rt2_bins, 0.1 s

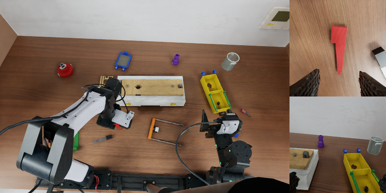R 240 -244 186, 100 6 -8, 7 -100 7, 89. L 235 169 54, 0 -1 -100, -97 23 0, 43. Camera -32 33 836, 45 0 -89, 3 -100 2

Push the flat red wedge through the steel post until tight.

0 128 128 128 128 128 128 0 128 128 126 128 128 128 135
